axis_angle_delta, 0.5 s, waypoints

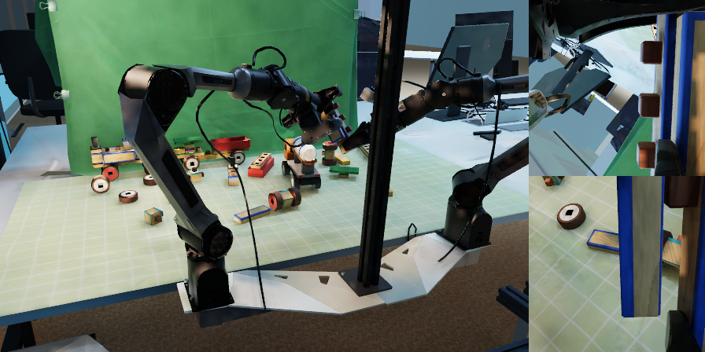R 167 -94 203, 50 64 -58, 66 -72 -22, 31. L 186 -28 271, 51 -75 -42, 49 65 -57, 31. Camera -689 424 499, 88 -31 -36, -33 -94 0

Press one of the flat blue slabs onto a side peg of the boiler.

right position: 0.1 0.1 0.4; rotation: 0.63 -0.76 -0.12 0.7; gripper: 1.9
left position: -0.1 -0.3 0.3; rotation: -0.37 -0.07 -0.93 0.6; gripper: 1.9
